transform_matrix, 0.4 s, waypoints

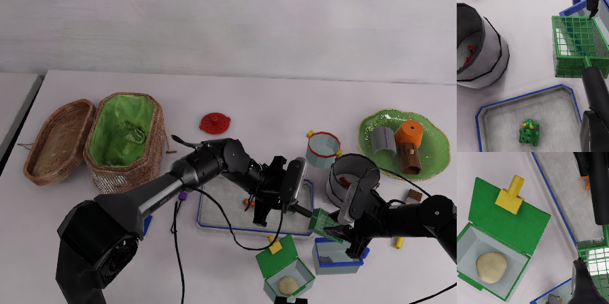R 230 -128 174, 31 63 -71, 92 -38 7, 28. L 268 -42 176, 5 -63 -77, -92 28 -29, 14. Camera -217 56 957, 62 4 -78, 6 -100 0
right matrix: 0.225 0.923 0.312 0.230 0.680 -0.378 0.628 -0.128 0.698 0.071 -0.713 0.174; gripper: 0.028
left matrix: -0.397 -0.916 0.055 0.268 -0.725 0.276 -0.631 -0.042 0.564 -0.290 -0.773 0.176; gripper: 0.014

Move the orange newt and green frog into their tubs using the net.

right matrix: 0.624 0.680 0.386 0.190 0.481 -0.723 0.496 -0.174 0.616 -0.123 -0.778 0.181; gripper: 0.029
left matrix: -0.011 -0.996 0.092 0.359 -0.877 -0.035 -0.479 0.071 0.480 -0.086 -0.873 0.167; gripper: 0.000
